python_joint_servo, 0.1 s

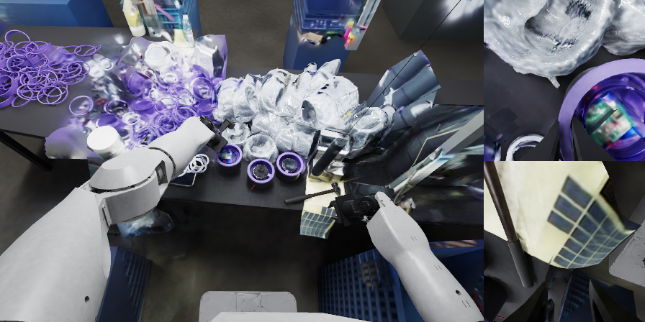R joints 7 -30 13 85 -126 -12 -59, 445 -301 93, 20 25 -95, -93 -25 -26, 35. L joints 53 14 -88 -26 47 28 28, 730 139 100, 24 -24 -94, -70 -71 0, 10. Torso joints -87. Base. Head 0 60. Camera 160 59 977, 50 -1 -87, 1 -100 2
right.servo_j([0.119, -0.516, 0.218, 1.480, -2.197, -0.205, -1.026])
right.gripper.move(0.035)
left.servo_j([0.932, 0.246, -1.535, -0.448, 0.815, 0.489, 0.491])
left.gripper.move(0.010)
torso.move(-0.087)
base.move(0.000, 0.000, 0.000)
head.move(0.000, 1.053)

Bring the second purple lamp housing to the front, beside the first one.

right.gripper.move(0.036)
left.servo_j([0.929, 0.342, -1.510, -0.633, 0.816, 0.561, 0.417])
left.gripper.move(0.000)
